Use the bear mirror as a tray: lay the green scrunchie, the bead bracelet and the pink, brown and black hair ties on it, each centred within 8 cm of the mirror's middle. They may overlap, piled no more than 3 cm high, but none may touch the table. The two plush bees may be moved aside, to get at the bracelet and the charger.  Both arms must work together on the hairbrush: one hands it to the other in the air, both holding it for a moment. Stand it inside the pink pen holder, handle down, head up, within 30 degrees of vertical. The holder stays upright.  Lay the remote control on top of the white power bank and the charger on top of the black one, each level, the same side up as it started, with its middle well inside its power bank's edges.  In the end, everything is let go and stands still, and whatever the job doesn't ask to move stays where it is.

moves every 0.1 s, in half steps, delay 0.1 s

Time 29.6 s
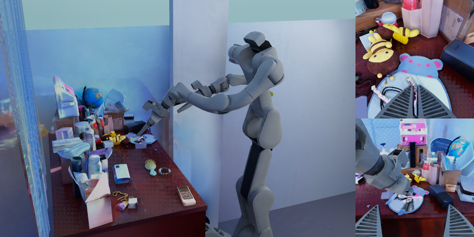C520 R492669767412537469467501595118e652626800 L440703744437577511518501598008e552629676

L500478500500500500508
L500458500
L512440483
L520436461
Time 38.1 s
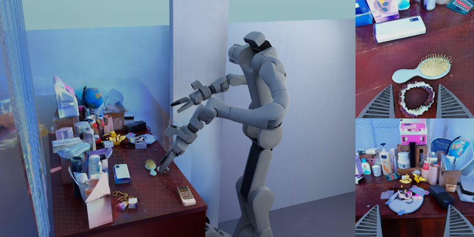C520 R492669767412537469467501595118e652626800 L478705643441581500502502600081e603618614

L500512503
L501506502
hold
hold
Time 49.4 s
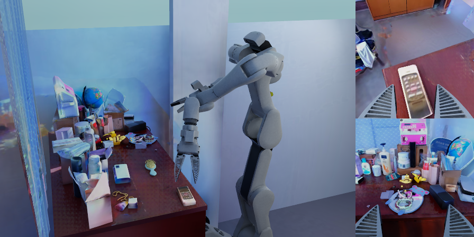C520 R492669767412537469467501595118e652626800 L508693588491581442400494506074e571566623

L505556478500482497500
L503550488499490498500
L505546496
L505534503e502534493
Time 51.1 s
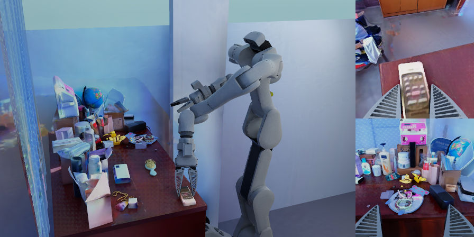C520 R492669767412537469467501595118e652626800 L508706583499581441400495495053e566578624

L501470504500508500490
L487444506500516500490
L477428510500520500490
L468430515500522503490
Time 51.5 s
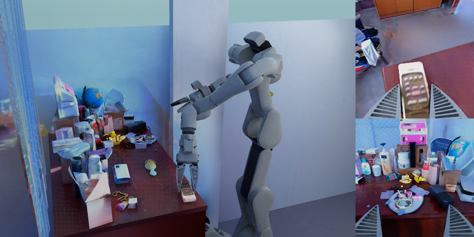C520 R492669767412537469467501595118e652626800 L508700584496581441400496502053e569573623

L466442514500522503490
L476460511501516502490
L482470509501512502490
L491484505500506500490
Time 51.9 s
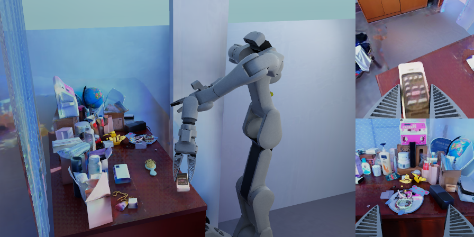C520 R492669767412537469467501595118e652626800 L504691587488581442401495514053e573565622

L494494502
L496498501
hold
hold
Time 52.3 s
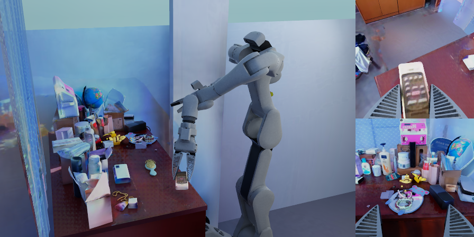C520 R492669767412537469467501595118e652626800 L503689587487581443401495515053e573564622

hold
L477500516500506500490
L455500528500510500490
L428504547500516500490
L406508562500522500490
L393510572502524499490
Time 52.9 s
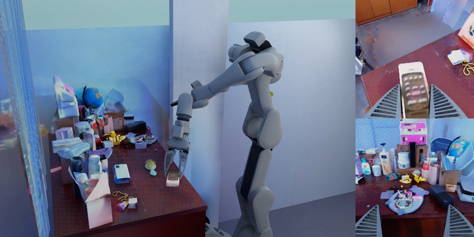C520 R492669767412537469467501595118e652626800 L491688593481580443403494524053e568565626

L393512574500524497490
L389512575500526497490
L390512577500526497490
L390512577502526499490e454538549
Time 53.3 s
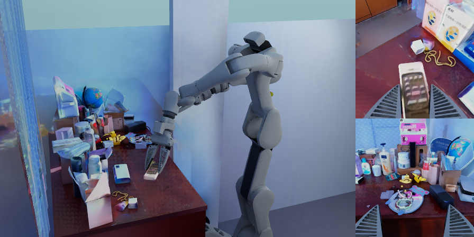C520 R492669767412537469467501595118e652626800 L468688607472580447409495540053e557568636

L391512578502526499490e456544550
L395516570499524498490
L392514573499524498490
L401516571499524498490
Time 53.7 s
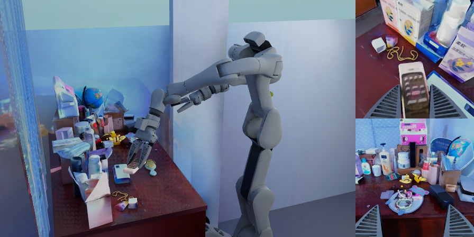C520 R492669767412537469467501595118e652626800 L445689621464581453416495555053e548575648

L413522564499524498490e467558577
L448540541500514500490e479560555
L488564517
L501556507
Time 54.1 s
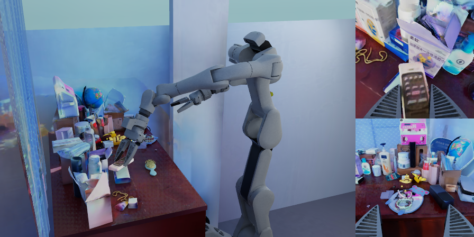C520 R492669767412537469467501595118e652626800 L431693630458580457423494564053e542584661

L501540504
L502522503
L501510502
L500504500
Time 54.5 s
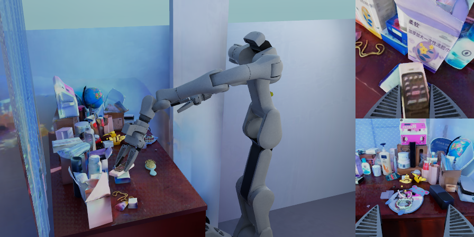C520 R492669767412537469467501595118e652626800 L431700631459581458423495564053e541590664

hold
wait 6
L500500500500500500514
L500498500500500500512
L500476500500500500510
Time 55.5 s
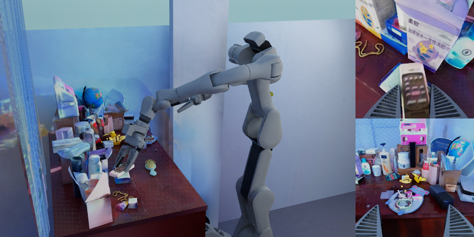C520 R492669767412537469467501595118e652626800 L431700631459581458424495564058e542589664

L500454500
L517440505
L537442514
L540462512500512497500
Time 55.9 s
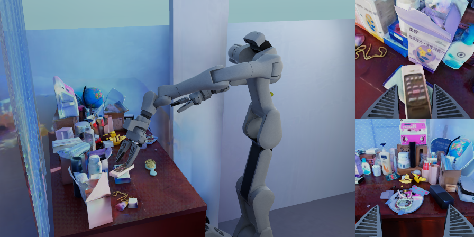C520 R492669767412537469467501595118e652626800 L434693633459581458424496565063e543583658

L534480504498528491500
L526490500496544488500
L522490503496554485500
L527492502495556484500
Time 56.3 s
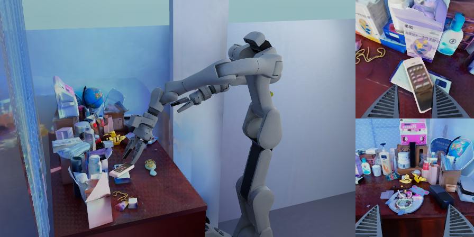C520 R492669767412537469467501595118e652626800 L440691635455583466442501581063e549574647

L527492502495556484500
L528494503495556484500
L528494500494556482500
L527494499494556482500e511484489
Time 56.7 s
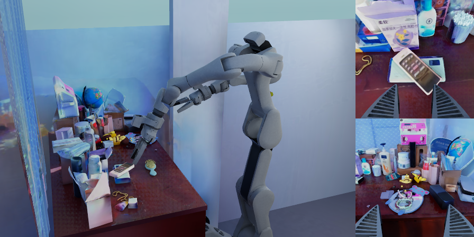C520 R492669767412537469467501595118e652626800 L446692636455587482481510598063e553567643

L527494502493556485500e509488493
L536504500495554484500
L531500501495556484500
L524492504495556484500
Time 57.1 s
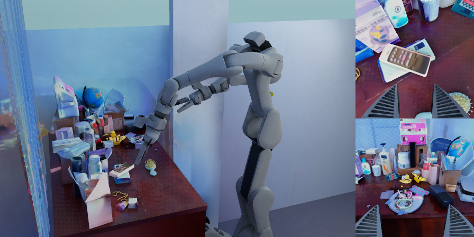C520 R492669767412537469467501595118e652626800 L453693637461592496524514596063e553565642

L525494506495554484500
L520492509494556487500
L517492509494558487500e490508513
L517492509494558487500e488516514
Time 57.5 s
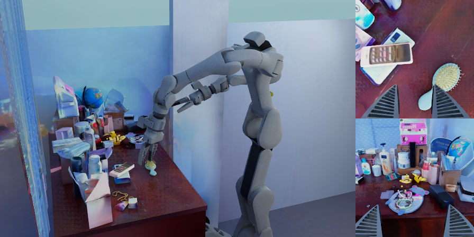C520 R492669767412537469467501595118e652626800 L460693637474596506562512578063e551564647

L525502509496556485500
L523504510496554485500
L521502511496554485500
L517502509496546488500
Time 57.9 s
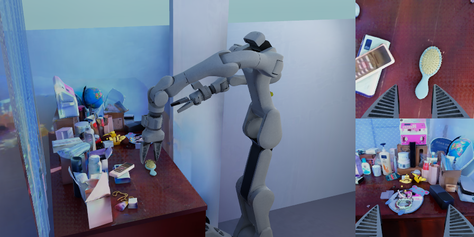C520 R492669767412537469467501595118e652626800 L465693638488599510588506547063e549568650

L515504509498538491500
L508502507498526494500
L505502503499518496500
L501500504500508497500
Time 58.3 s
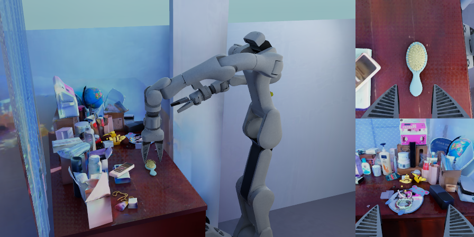C520 R492669767412537469467501595118e652626800 L468693639496599510597501526063e546573654

hold
L497500502
L497500502
L497498502
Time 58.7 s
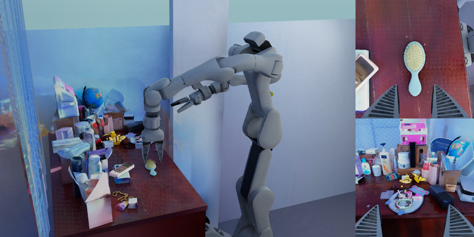C520 R492669767412537469467501595118e652626800 L469694638498600510597499523063e545575655

L495498504
L495498504
L497498505
L498498504
L497498502
L494496502
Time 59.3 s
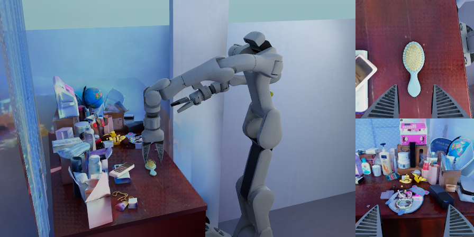C520 R492669767412537469467501595118e652626800 L469694639499599510597499523063e545575655

L494496502
L494496502
L492514512500500503473
L488532520500498503473
L491546525500498500488
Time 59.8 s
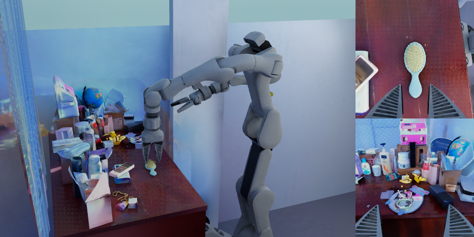C520 R492669767412537469467501595118e652626800 L468696640498600510597500523040e545576655

L493550523
L494544515
L495536509
L495526507
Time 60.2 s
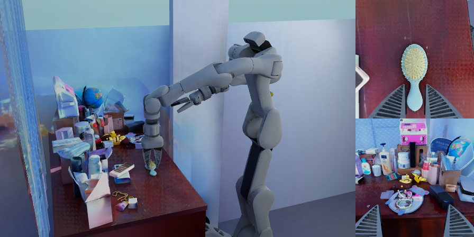C520 R492669767412537469467501595118e652626800 L468704642498600509597499523035e543582658

L495518507
L494508505
L497502505
L497500505
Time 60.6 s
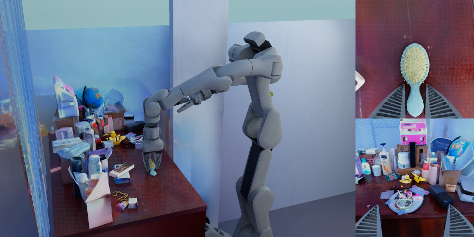C520 R492669767412537469467501595118e652626800 L468708643498600509597499524035e543586659

L495498504
L493496501
L494496502
L494498502
L494498502
L494496502
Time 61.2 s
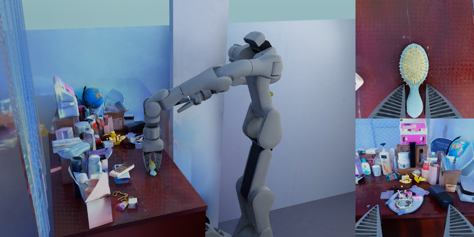C520 R492669767412537469467501595118e652626800 L468708643498600509597499524035e543586659

L497498505e502492496
L495498504
hold
hold
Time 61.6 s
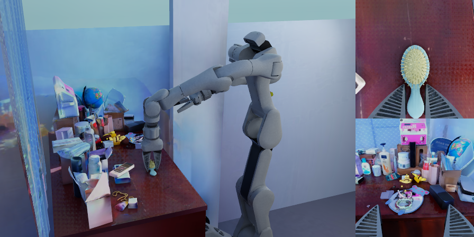C520 R492669767412537469467501595118e652626800 L467708643498600510597500523035e543586659

hold
hold
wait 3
L500500500500498500479
L500500500500498500479
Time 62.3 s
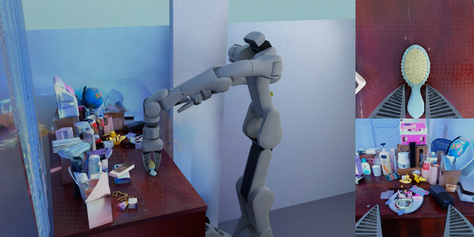C520 R492669767412537469467501595118e652626800 L467708643498600510597500524029e543586659

L500498503501500502491
L500498503501500502491
L500498503500500500491
hold
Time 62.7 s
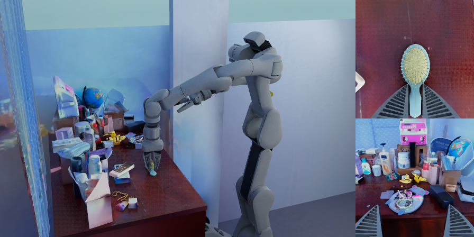C520 R492669767412537469467501595118e652626800 L468708643498599510597500524023e543585658

L498482501
L500464500
L496438508
L492424516
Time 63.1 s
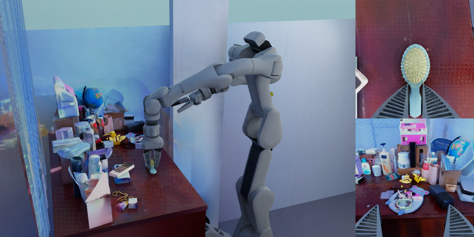C520 R492669767412537469467501595118e652626800 L468705643498600509597500524023e543583657

L489428524
L487440528
L491458527
L493470523
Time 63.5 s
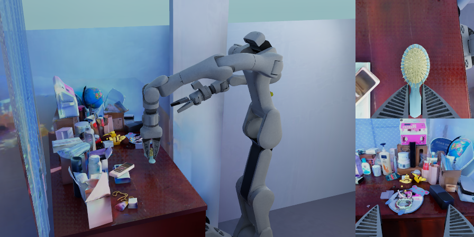C520 R492669767412537469467501595118e652626800 L466692647498600509597500524023e545573657

L496482514
L497492510
L499496508
L499496508
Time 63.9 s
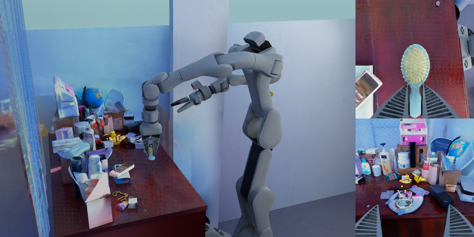C520 R492669767412537469467501595118e652626800 L466690648498600509597500524023e545571658

L498496507
L498496507
L497496505
L497496505
L498498507
L499498508
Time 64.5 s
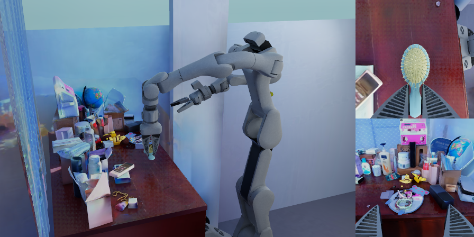C520 R492669767412537469467501595118e652627800 L466689648498600509597500524023e545570658

L498498507
L498498507
L498498507
L499498506
L498498507
R486496483495498494460 L496496514505500503490
R474492464490496487460 L495494519508498504490
R462482449484492487460 L491490527512496506490
R458480444483492485484 L488488533513496507490
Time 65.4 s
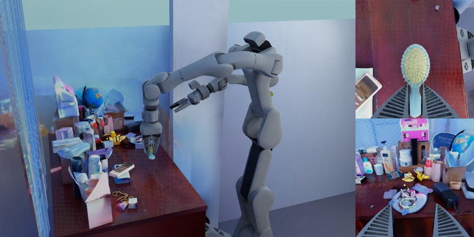C520 R490669763415541466466507594071e645636798 L466689651496599512597501525022e546570656

R455478444483492485493e358630456 L487486538517494509490
R455474444483492485500e338616447 L485484545520494509490
R462476459488496492500 L483482549523492510490
R468476466491496495500 L482482555526492513490
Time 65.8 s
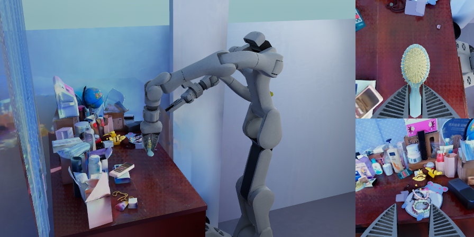C520 R482667753423547457463521590058e620658791 L463687658490597524596503529022e548567652

R477486475492496493500 L482480555526492513490
R481494482495498494500 L482478555526494513490
R483498485497498492500 L479478557526494513490
R482498486498498491500e428516557 L482482558527492512490
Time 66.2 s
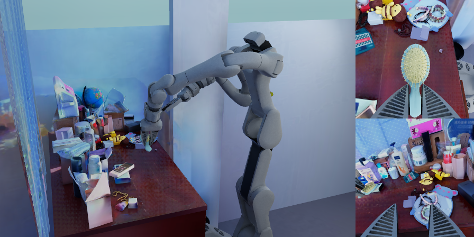C520 R479665747425546453462529588058e605665792 L459683669480590539594506534022e552566645

R479498486497498492500e429512543 L486486557526492510490
R473492485495498494500 L487486554524492511490
R468488472490496490500 L485486552524494511490e520522464
R462488459487494487500e405504522 L487486548523494510490e517526466
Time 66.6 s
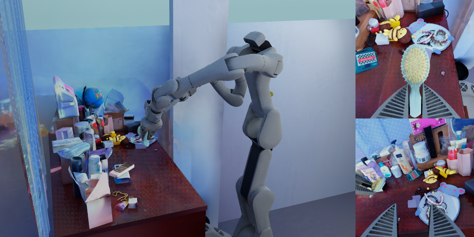C520 R476664742430549449462535586058e591667799 L456680680471580552591507540022e555568639

R447484440485492481500e386492549 L494496538518494506490
R435480431480490475500 L494494538518494506490
R422476427476490473500 L490488536516496508490
R418472419475490471500e371462531 L494492531515496506490
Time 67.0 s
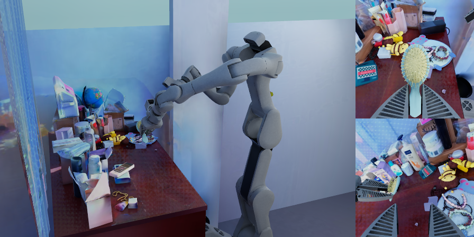C520 R467662728442552437463552577058e569666804 L454678687465572560589507544022e557572634

R430472431479492476500e394458533 L494490528512496506490
R434476452484496482500 L493492523511498504490
R457482462487496487500 L495492519508498504490
R471482470490496490500e459472522 L496494514507498502490
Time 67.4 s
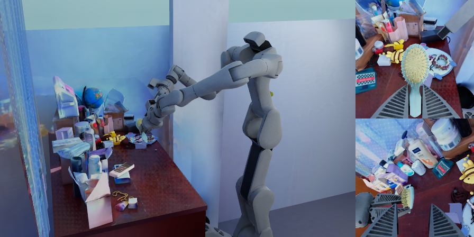C520 R455659715455551427469567567058e550659807 L453677692462567564588507546022e558575633

R485486484493498495500e478480530 L496494511
R487494503 L497494505
L498494504
L498494507
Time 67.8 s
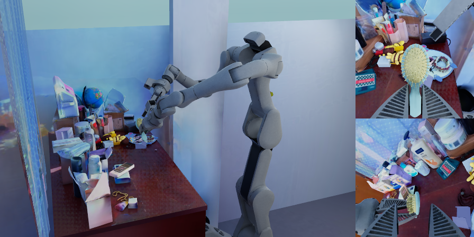C520 R453658712457550425470571564058e545657809 L452677693461565565588506547022e558575632

L498494507
L498494507
L498494507
L498494507
L498496504
L500496503
hold
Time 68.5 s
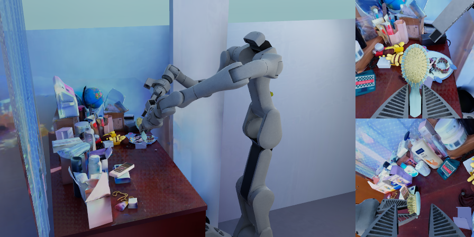C520 R453657712457550425470571564058e545656809 L452677693461565565588506547022e558575632

hold
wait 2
R490512485
R482522468
R472528461e487496493
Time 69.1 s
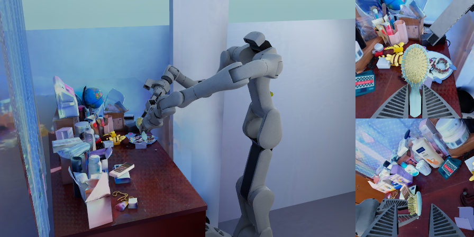C520 R452659710458550424470571563058e545656808 L452677693461565566588506547022e558575632

R468528456e485492494
R468524472
R475514479
R487506490
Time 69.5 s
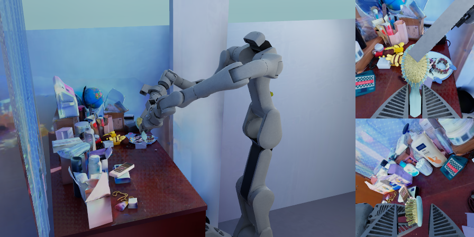C520 R448664702458550424470571563058e542656806 L452677693461565566588506547022e558575632

R492502499
R494500502
R495502504
R497502502
R497502502
R497502502
R497504502
R497504502
R497502502
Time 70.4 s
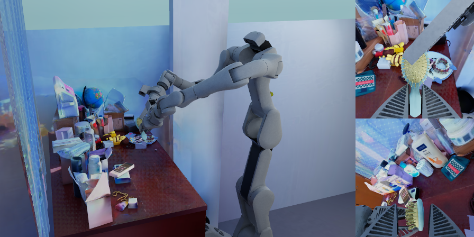C520 R447665700458550424470571563058e542656804 L452677693461565566588506547022e558575632

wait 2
R498502504
R498502504501502502464
R498502501501502502464
R500502503501500502481
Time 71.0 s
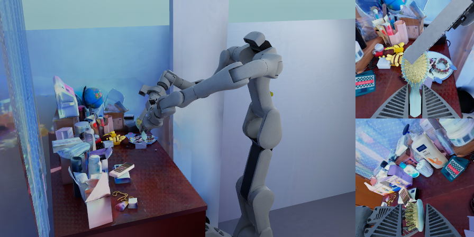C520 R446664701457549424470571563036e542656804 L452677693461565566588506547022e558575632

R500502503500500500493
R501504502500500500493
R501504502500500500493
hold
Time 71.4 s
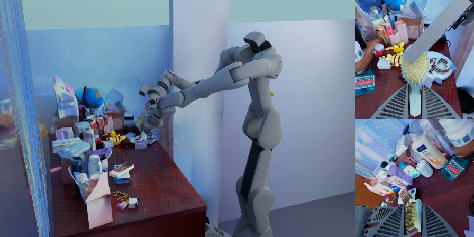C520 R446664700457549424470571563030e542656804 L452677693461565566588506547022e558575632

hold
hold
hold
hold
L499500498500500500534
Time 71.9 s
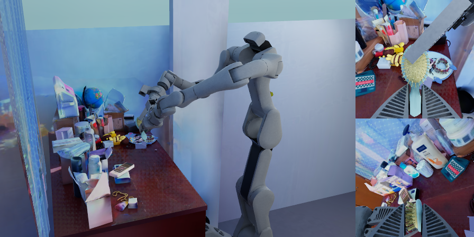C520 R446664701457549424470571563030e542656804 L452677693461565566588506547022e558575632

L500500497500500500534
L511482481500500500523
L521466465
R486490518510502503490e479482519 L539452431
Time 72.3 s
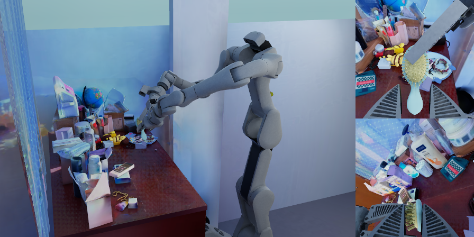C520 R446665701457549424470571563030e542656805 L453674692461564566588506547054e560574630

R475482535519504505490e464468529 L554448404497498500500
R449458561530508512490 L557464386498492501500
R435446579539510517490 L558480380498488501500e594498436
R429438587543510519490e423408554 L555494395498490501500e585510446
